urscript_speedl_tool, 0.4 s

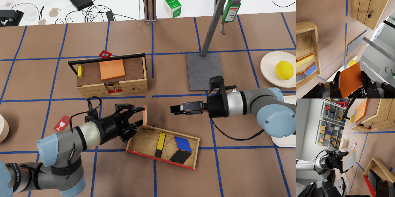R 56 613 232, -98 22 -1, 21 94 25, 72. L -52 638 227, 77 42 47, -5 -70 72, 46. Camera 798, -4 91 42, 100 5 0

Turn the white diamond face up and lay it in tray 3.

speedl(in_tool([0.001, -0.001, 0.020, 0.01, 0.00, 0.00]), a=5) # right
rq_move(49) # right
speedl(in_tool([-0.014, 0.005, 0.013, -0.07, -0.08, -0.05]), a=5) # left
rq_move(238) # left
